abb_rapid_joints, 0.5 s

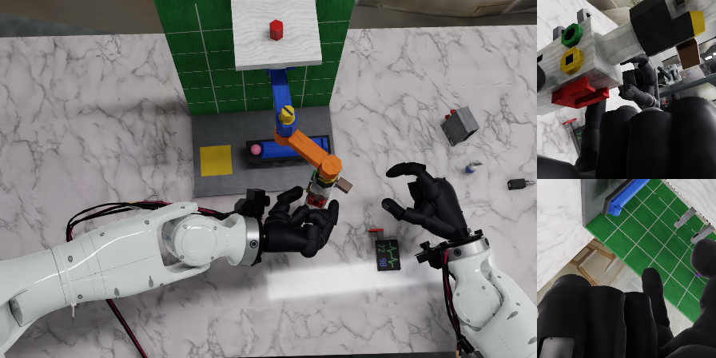R joints -91 -35 52 -82 3 -32 -31, 436 -245 161, 21 98 1, -97 21 8, 37, tips -21 -132 200, -9 -175 195, -30 -137 94, -13 -136 82, 2 -128 80. L joints 31 -58 6 -95 147 6 18, 420 -111 183, 88 -34 -33, -37 -93 -3, 47, tips -44 137 190, -32 188 187, -29 139 86, -18 136 76, 1 130 70. Camera 165 -24 1124, 29 0 -96, -2 -100 0
T_ROB_R: MoveAbsJ [-91.1,-35.1,51.6,-82.4,2.8,-32.1,-31.1], vmax, fine, tool0;
T_ROB_R: g_MoveTo 37.4;
T_ROB_R: Set_thumb [-21.4,-131.8,199.8];
T_ROB_R: Set_index [-9.1,-175.1,194.6];
T_ROB_R: Set_middle [-29.7,-137.5,94.5];
T_ROB_R: Set_ring [-13.3,-136.2,82.5];
T_ROB_R: Set_little [1.9,-128.4,80.2];
T_ROB_L: MoveAbsJ [31.0,-57.6,6.4,-94.7,146.8,5.7,18.1], vmax, fine, tool0;
T_ROB_L: g_MoveTo 47.0;
T_ROB_L: Set_thumb [-43.9,137.4,190.2];
T_ROB_L: Set_index [-31.9,187.6,186.7];
T_ROB_L: Set_middle [-28.9,138.8,85.5];
T_ROB_L: Set_ring [-17.9,135.7,75.6];
T_ROB_L: Set_little [1.0,130.2,69.6];

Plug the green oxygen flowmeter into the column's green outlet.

T_ROB_R: MoveAbsJ [-99.1,-27.6,53.4,-89.5,2.1,-16.1,-38.6], vmax, fine, tool0;
T_ROB_R: g_MoveTo 31.0;
T_ROB_R: Set_thumb [-20.0,-133.1,199.4];
T_ROB_R: Set_index [-7.7,-172.8,193.4];
T_ROB_L: MoveAbsJ [31.0,-59.3,6.3,-91.7,146.5,7.3,19.2], vmax, fine, tool0;
T_ROB_L: g_MoveTo 0.0;
T_ROB_L: Set_thumb [-35.5,144.2,188.1];
T_ROB_L: Set_index [-24.7,177.7,183.1];
